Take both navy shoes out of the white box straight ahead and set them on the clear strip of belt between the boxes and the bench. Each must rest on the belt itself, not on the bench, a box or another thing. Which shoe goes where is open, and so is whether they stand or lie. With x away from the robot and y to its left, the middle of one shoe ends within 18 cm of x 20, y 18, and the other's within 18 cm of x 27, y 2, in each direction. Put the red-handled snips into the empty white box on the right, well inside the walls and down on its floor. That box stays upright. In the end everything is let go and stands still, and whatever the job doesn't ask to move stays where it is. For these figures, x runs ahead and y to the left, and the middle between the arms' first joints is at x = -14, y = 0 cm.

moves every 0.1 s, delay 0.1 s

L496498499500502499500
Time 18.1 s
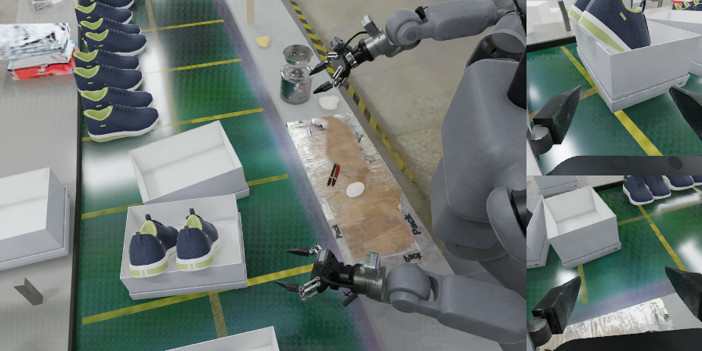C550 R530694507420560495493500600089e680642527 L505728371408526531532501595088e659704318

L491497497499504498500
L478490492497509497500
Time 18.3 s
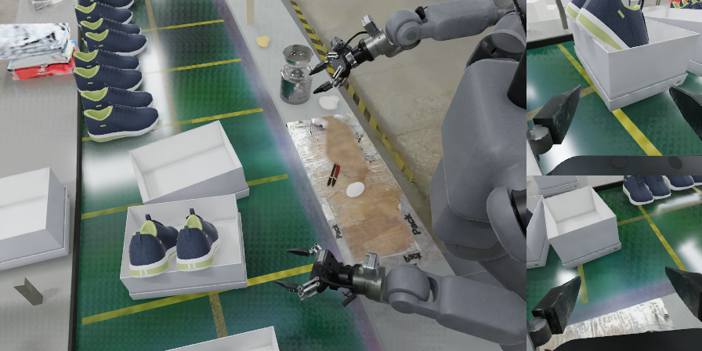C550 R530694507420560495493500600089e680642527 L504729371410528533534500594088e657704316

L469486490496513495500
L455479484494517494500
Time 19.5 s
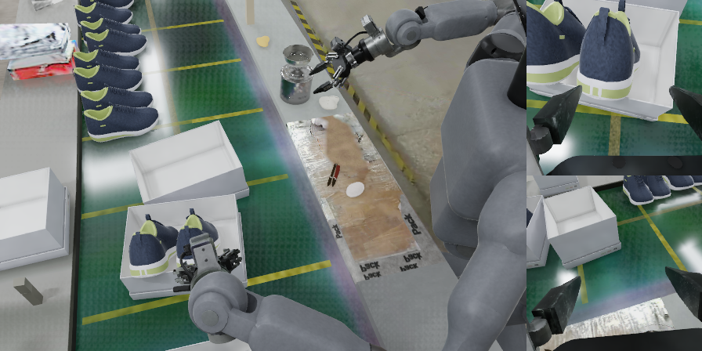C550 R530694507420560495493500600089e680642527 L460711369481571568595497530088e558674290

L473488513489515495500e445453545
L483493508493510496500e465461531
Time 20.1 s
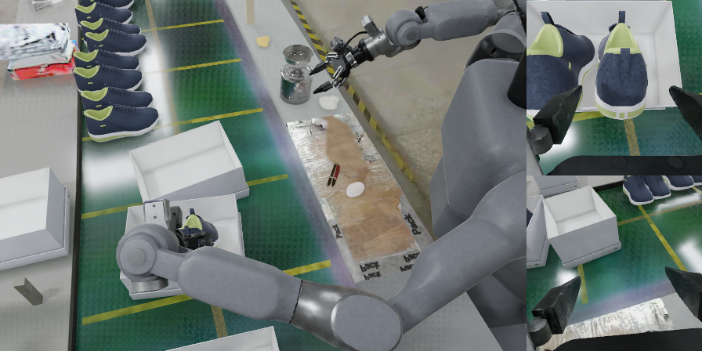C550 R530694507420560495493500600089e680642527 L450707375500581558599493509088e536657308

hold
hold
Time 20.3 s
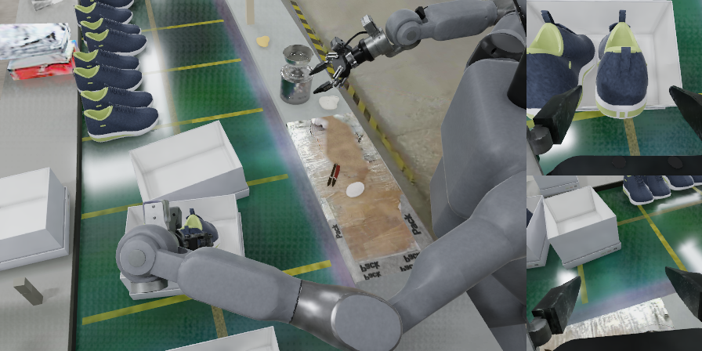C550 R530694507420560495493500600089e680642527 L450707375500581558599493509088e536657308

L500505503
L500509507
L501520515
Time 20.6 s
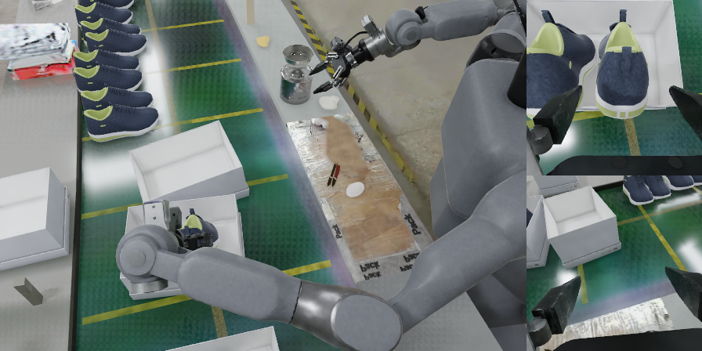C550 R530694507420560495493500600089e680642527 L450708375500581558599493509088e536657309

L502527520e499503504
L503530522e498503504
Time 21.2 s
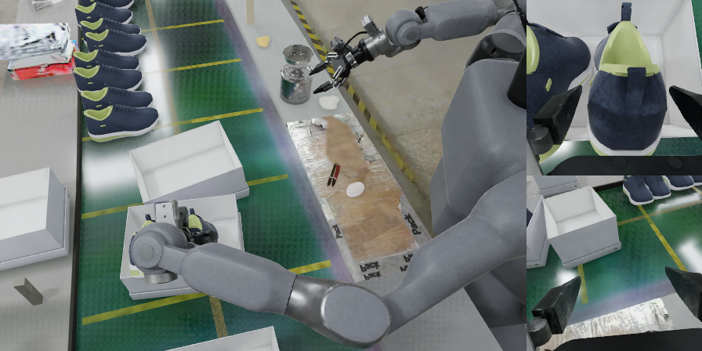C550 R530694507420560495493500600089e680642527 L450723386500581558599493509088e535661313

L501514509e498499502
L500507504500500500460e499496499
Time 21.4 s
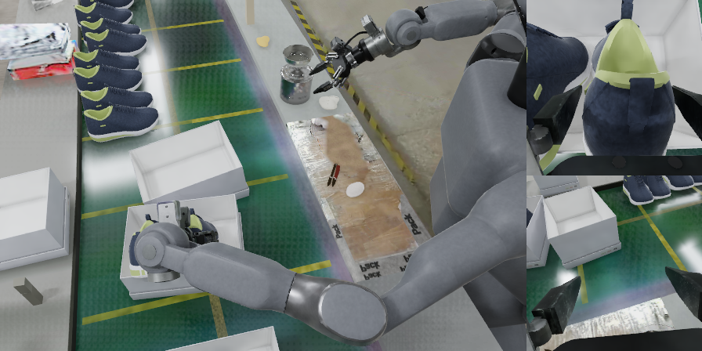C550 R530694507420560495493500600089e680642527 L451726389501581559599493509088e534662314

L500504499499500500460
L499500499500499501460
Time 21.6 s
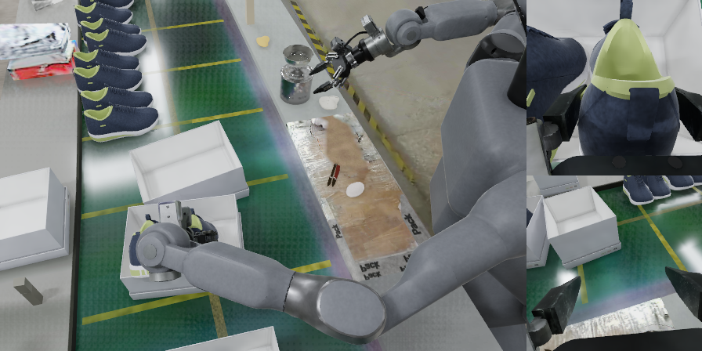C550 R530694507420560495493500600089e680642527 L451727389501581559599493509072e534661314

L500500499500500500460
L500501499500500500460
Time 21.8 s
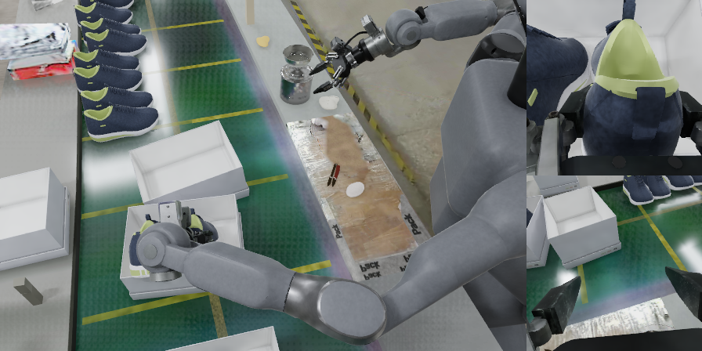C550 R530694507420560495493500600089e680642527 L451727389500581559599493509065e534661314

L500501499500500500460
hold
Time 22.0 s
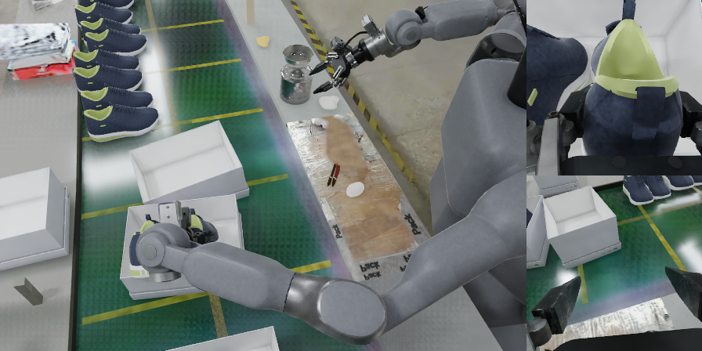C550 R530694507420560495493500600089e680642527 L451727389500581559599493509065e534661314

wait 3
L500494499
L500488497
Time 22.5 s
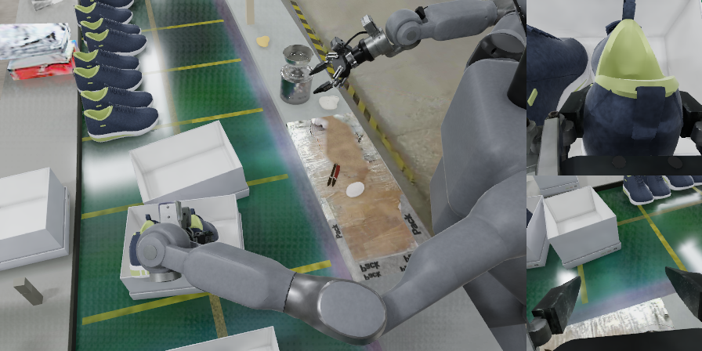C550 R530694507420560495493500600089e680642527 L451727389500581559599493509065e534661313

L500470494
L499454493502499501490
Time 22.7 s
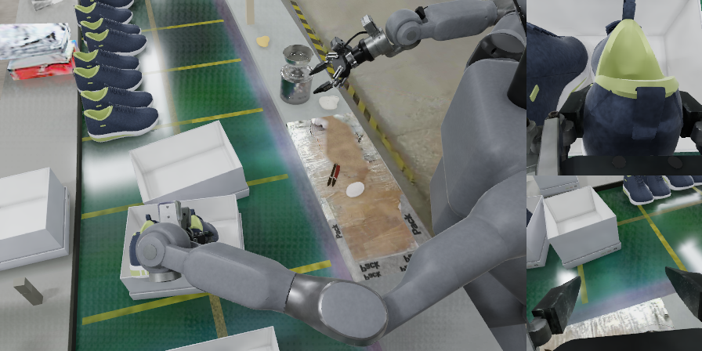C550 R530694507420560495493500600089e680642527 L451725388501581558599492509065e535660312

L498441491507498503490
L499436488511498504490e512479473
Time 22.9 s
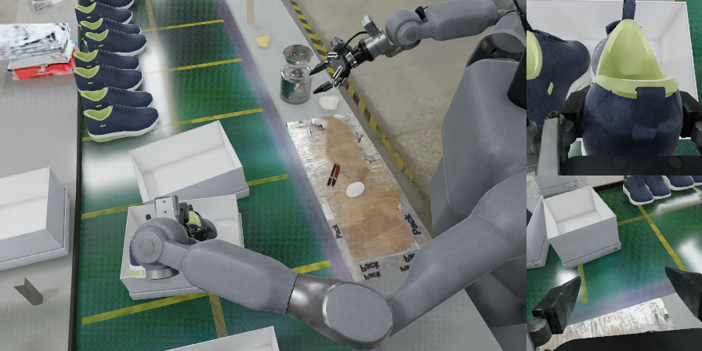C550 R530694507420560495493500600089e680642527 L451716386499580560599493511065e536657309

L505444492512498504490e516485469
L511454498511498504490
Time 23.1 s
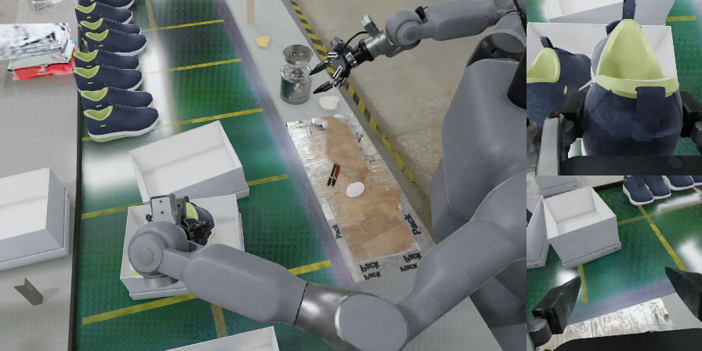C550 R530694507420560495493500600089e680642527 L451704383496575566599495512065e538654303

L530468516513498504490
L542474528514497504490
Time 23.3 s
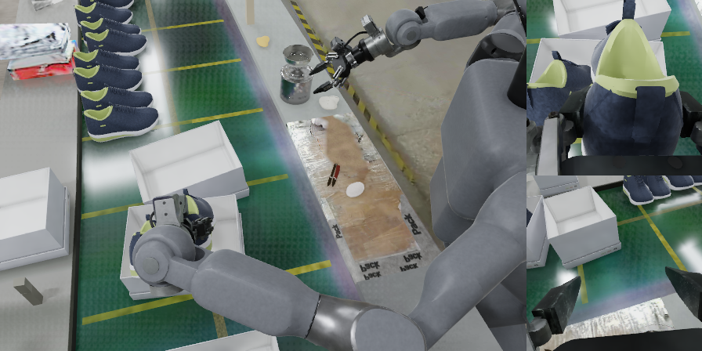C550 R530694507420560495493500600089e680642527 L453696383491569572599496515065e543654297

L557486539513499504490
L563491546513500504490
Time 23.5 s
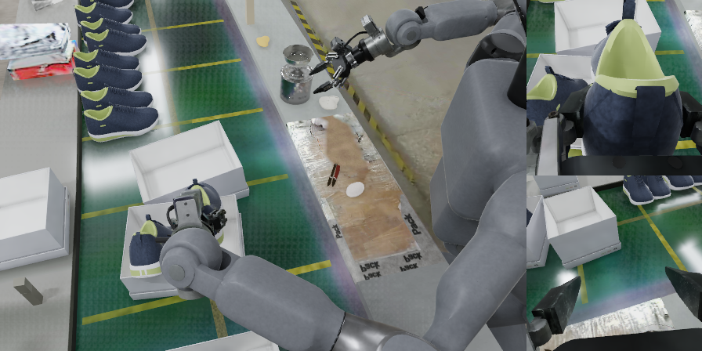C550 R530694507420560495493500600089e680642527 L461692388487561578598497519065e551658290

L567495549513500504490e536512475
L566496548512500504490e533508478
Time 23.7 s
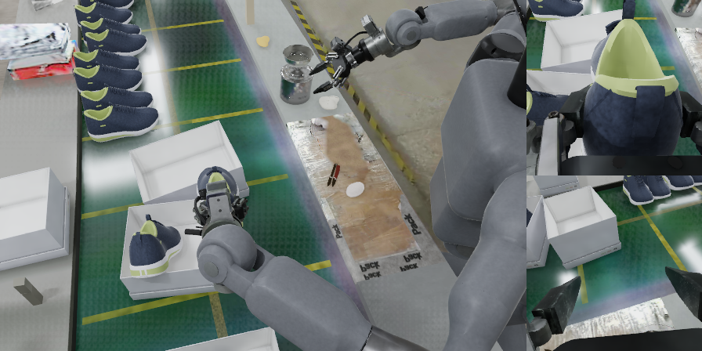C550 R530694507420560495493500600089e680642527 L472691397483553583598499521065e558662284

L566498547511500503490
L566498547512500503490
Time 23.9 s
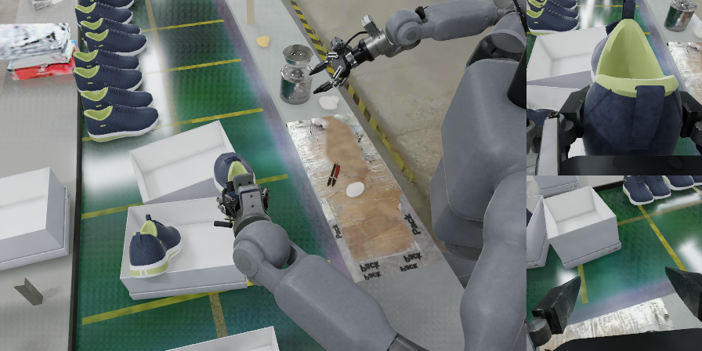C550 R530694507420560495493500600089e680642527 L484691406480546586597500523065e565663280

L561507543512500503490
L557517540511500503490
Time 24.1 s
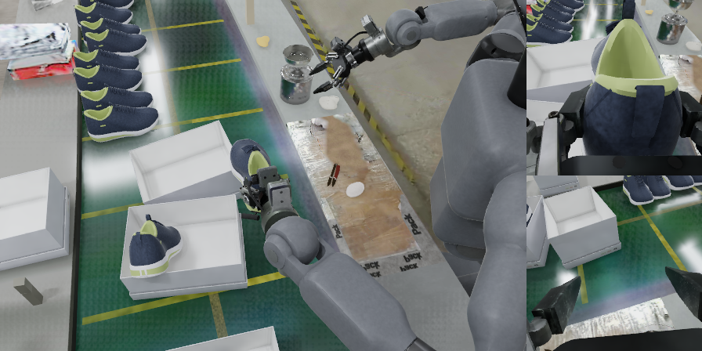C550 R530694507420560495493500600089e680642527 L495691415477538590597501525065e570665278

L545534530508500501490
L536546523506501500490
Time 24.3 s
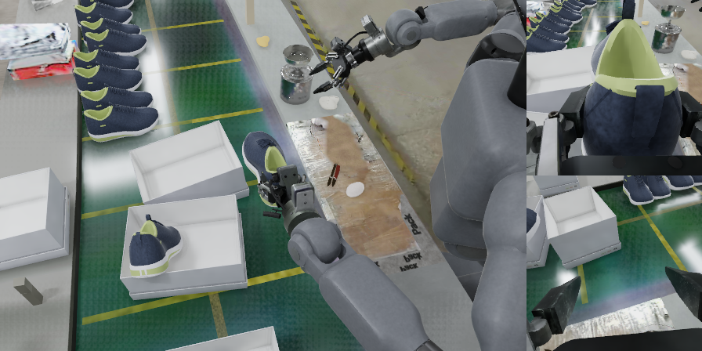C550 R530694507420560495493500600089e680642527 L504696422475531592597502526065e573669278

L520555513503500499490
L510559506e509529510
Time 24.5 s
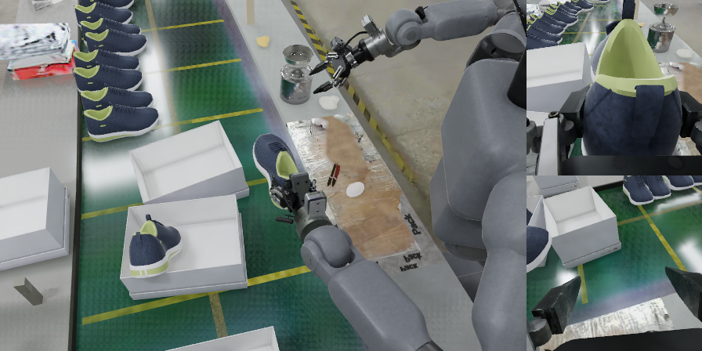C550 R530694507420560495493500600089e680642527 L510706426475528593597502526065e575673279

L502561501e508529512
L499560500
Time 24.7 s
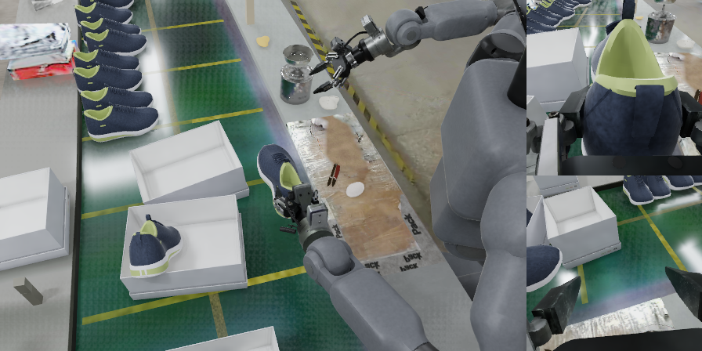C550 R530694507420560495493500600089e680642527 L512719427475528593597502525065e576679281

L499556500
L500551500
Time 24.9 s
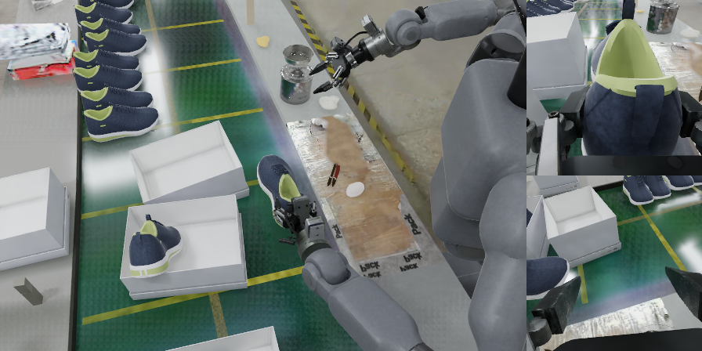C550 R530694507420560495493500600089e680642527 L512731427475528593597502526065e577683283

L500540500
L499533500
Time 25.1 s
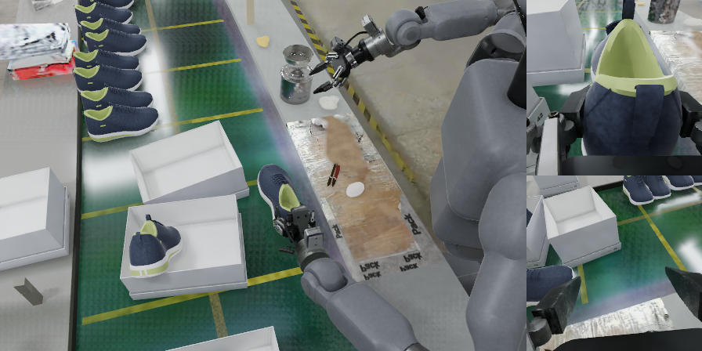C550 R530694507420560495493500600089e680642527 L512740427475528593597501526065e578687285

L499521501e504514509
L499513501e504511506
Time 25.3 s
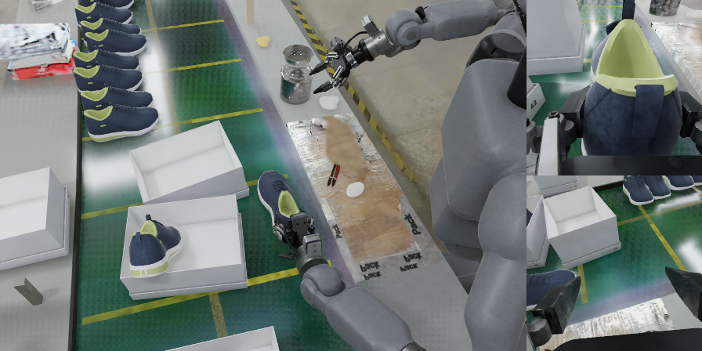C550 R530694507420560495493500600089e680642527 L512747426475528593597501526065e578690287

L498502502
L498499501
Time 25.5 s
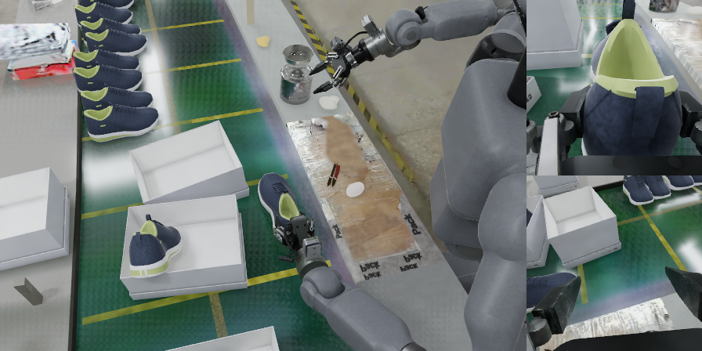C550 R530694507420560495493500600089e680642527 L512749427475528593597501526065e579691288

L499498501
L499498501
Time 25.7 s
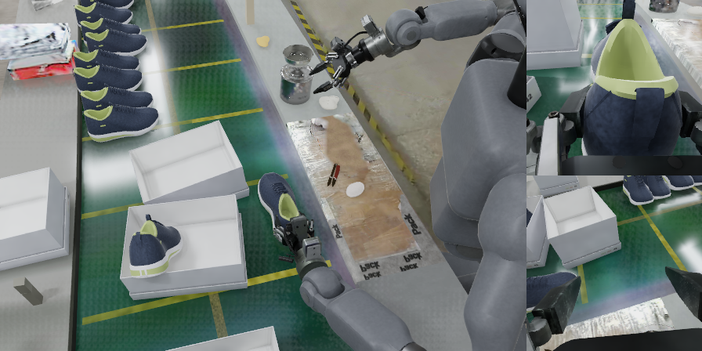C550 R530694507420560495493500600089e680642527 L512749427475528593597501526065e579692288

L499498501
L499499501
L499499501
L499499501
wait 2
L500499501501500500525
L500498500501500500525
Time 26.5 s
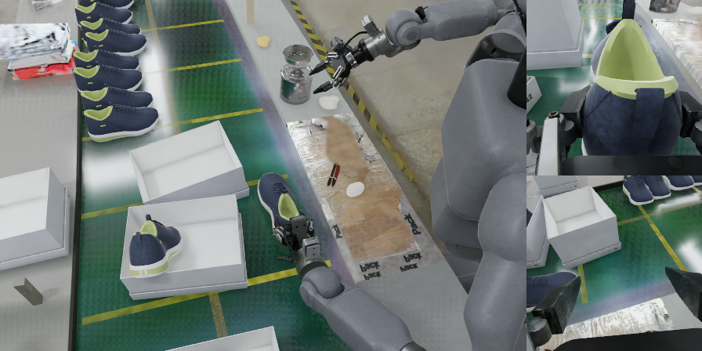C550 R530694507420560495493500600089e680642527 L512749427475528593597501526065e579692288

L500499500500500500522
L501500499499500500508
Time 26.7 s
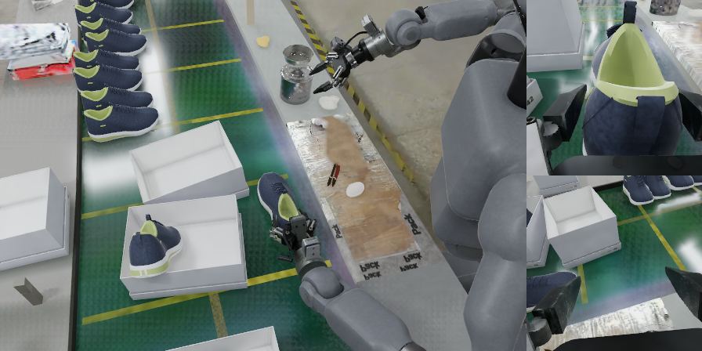C550 R530694507420560495493500600089e680642527 L511748427475527593597500526083e579692288

L502494495
L503489490
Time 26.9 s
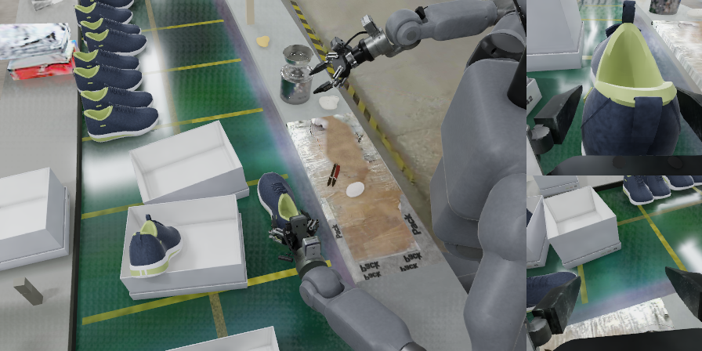C550 R530694507420560495493500600089e680642527 L512748427475527593597500526087e579691288

L504471481
L508456474
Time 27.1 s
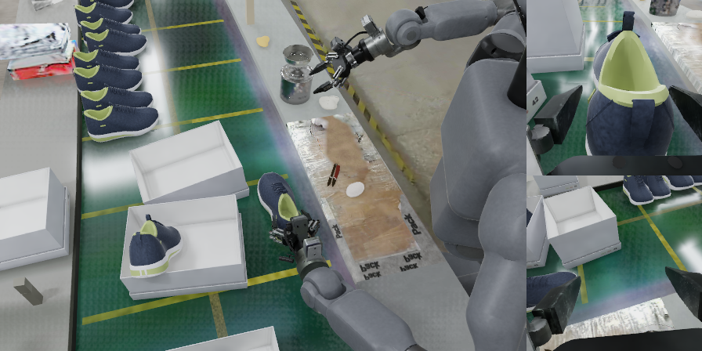C550 R530694507420560495493500600089e680642527 L512745424475528593597500526087e580688285

L507445476
L509443481
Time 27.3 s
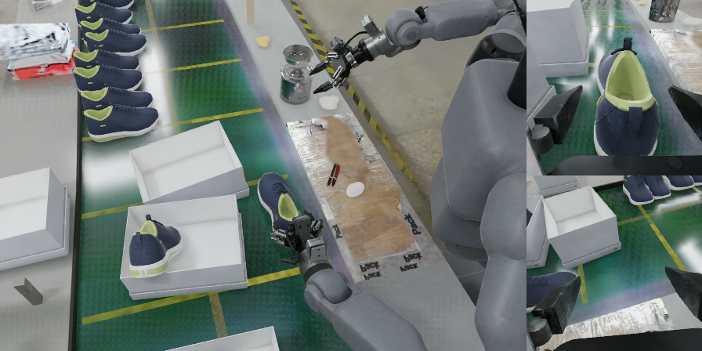C550 R530694507420560495493500600089e680642527 L513735418474528592596500527087e582681279

L507456489
L504472494e507487492
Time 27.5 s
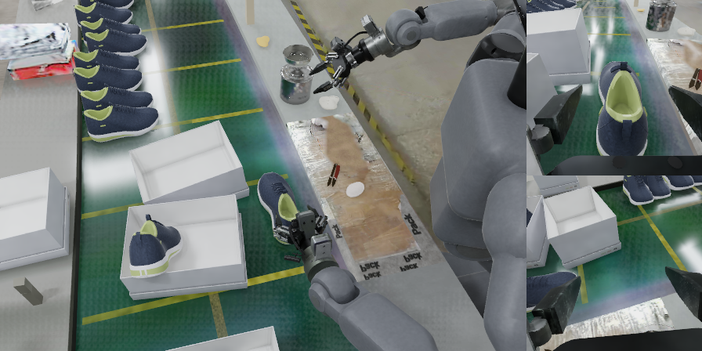C550 R530694507420560495493500600089e680642527 L514725414474528593596500527087e584674275

L503488498e505497497
L501496499
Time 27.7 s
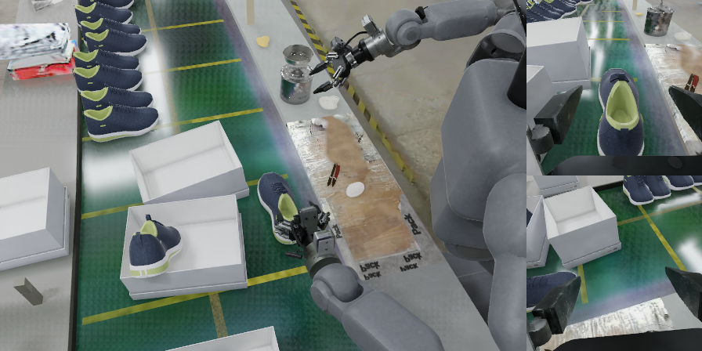C550 R530694507420560495493500600089e680642527 L515720414475528593597501526087e585672274

hold
hold
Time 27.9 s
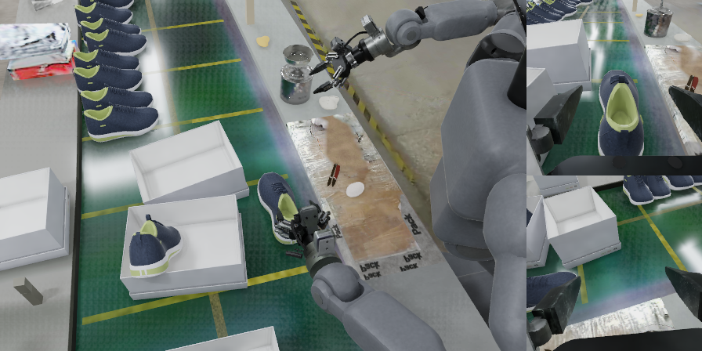C550 R530694507420560495493500600089e680642527 L515720414475527593597501526087e586671274

hold
L495499495
L489497491498500499500
L471493479493499500500
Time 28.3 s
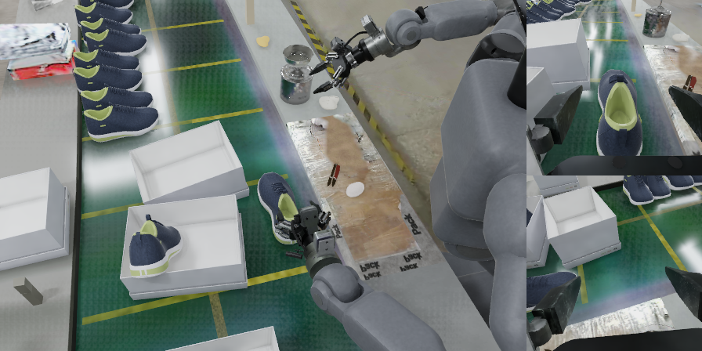C550 R530694507420560495493500600089e680642527 L515720413476528593597500525087e585671273

L459487471491499500500
L446482463489499500500
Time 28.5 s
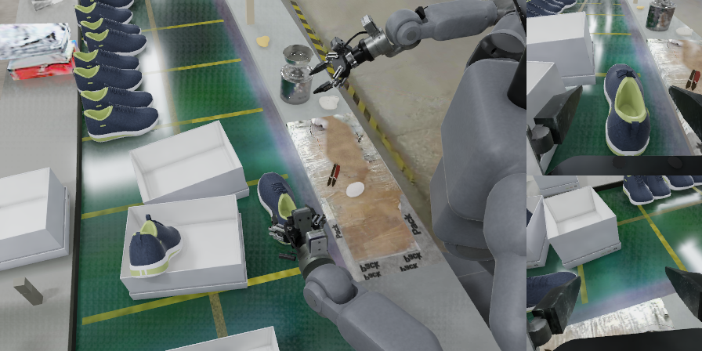C550 R530694507420560495493500600089e680642527 L509718408476534591597500525087e584669273

L441482459487499499500
L434481458487498500500
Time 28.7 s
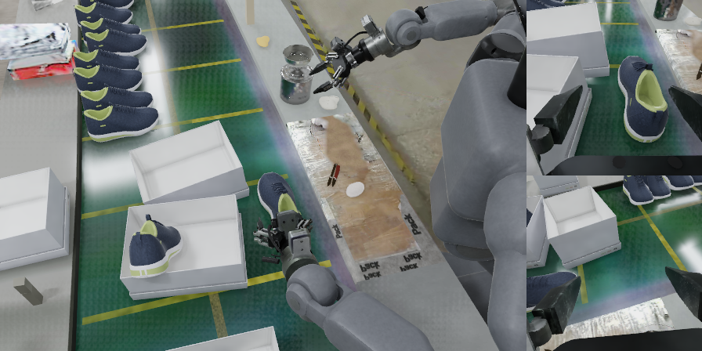C550 R530694507420560495493500600089e680642527 L500716400478542588597501525087e581667273

L434481461488498500500
L433483463488498499500
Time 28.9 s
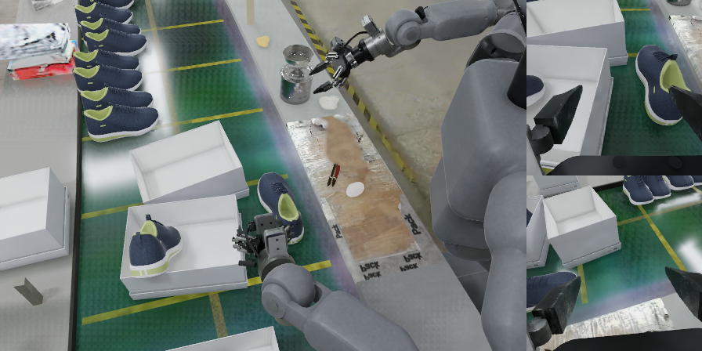C550 R530694507420560495493500600089e680642527 L488713392478551583597502525087e576666275

L431484464487498499500
L430488467487498499500
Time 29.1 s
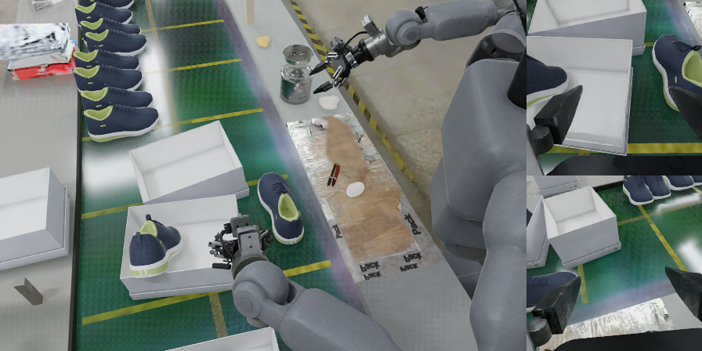C550 R530694507420560495493500600089e680642527 L476710384478559578597503524087e569666279

L429490469487497499500
L428494474487497498500
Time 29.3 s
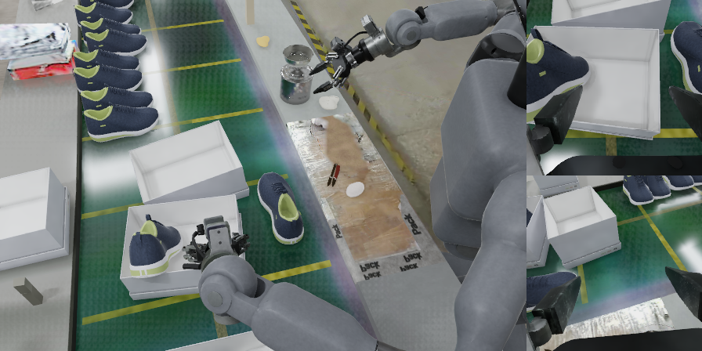C550 R530694507420560495493500600089e680642527 L462708378479567571597505524087e559665285

L427497478487497498500
L433502486489498498500
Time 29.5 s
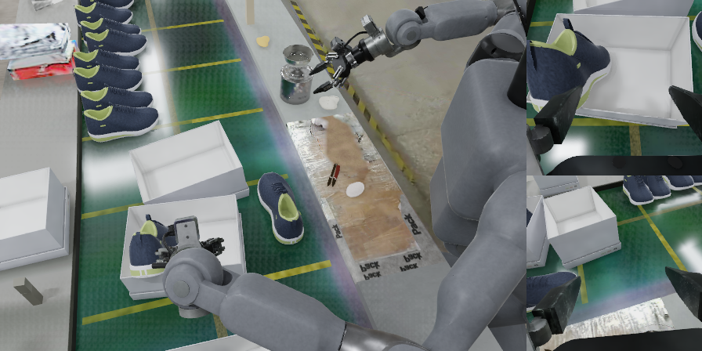C550 R530694507420560495493500600089e680642527 L449708374479574564597506525087e548661294

L439506490490497498500
L457507493493497499500
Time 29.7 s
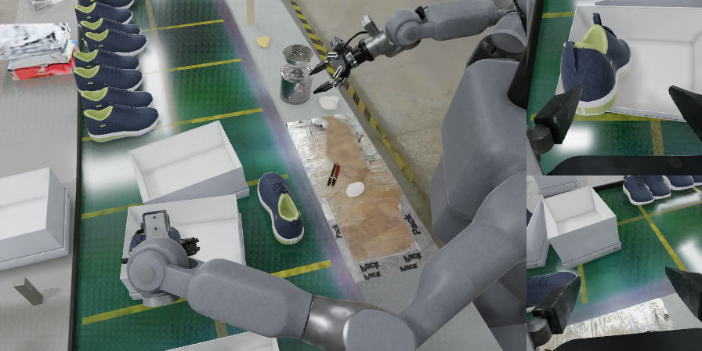C550 R530694507420560495493500600089e680642527 L436708372480579558597507524087e538656305

L472504494496497499500
L486503493
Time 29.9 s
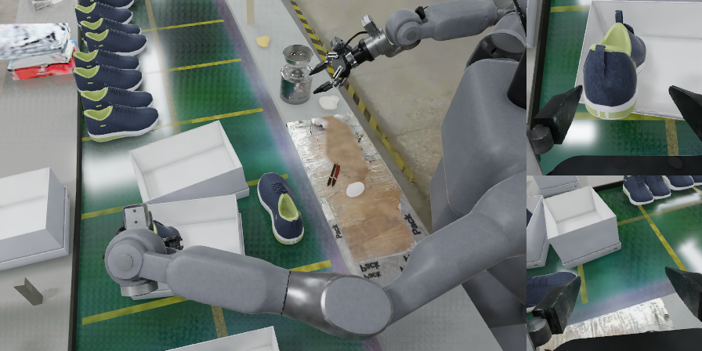C550 R530694507420560495493500600089e680642527 L428709371479581555597508525087e532653314

L495501497
hold
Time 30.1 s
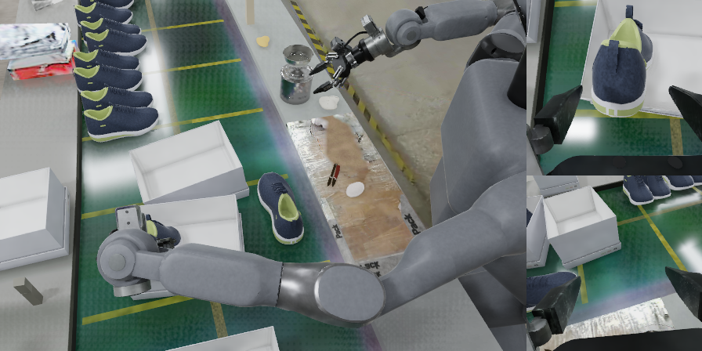C550 R530694507420560495493500600089e680642527 L426710371479582554596507526087e531652317

hold
hold
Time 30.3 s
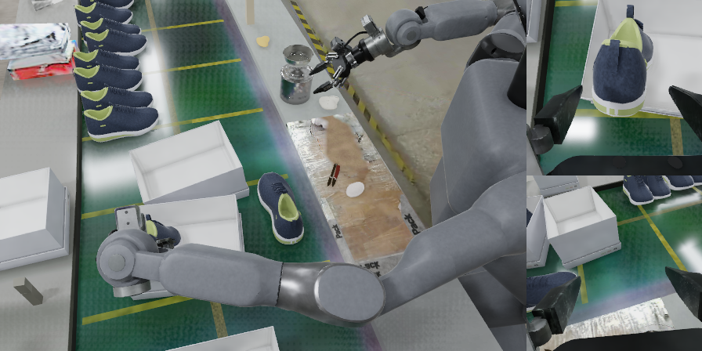C550 R530694507420560495493500600089e680642527 L426710371479582554596507526087e531652317

L499506502
L497511505
L496522513
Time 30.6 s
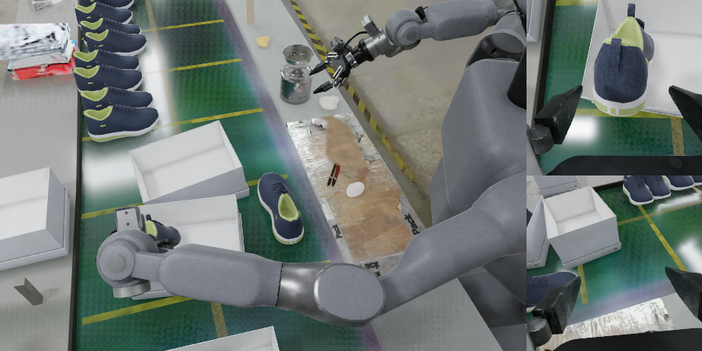C550 R530694507420560495493500600089e680642527 L426711371479582554596507527087e530652318

L494530518
L495533519
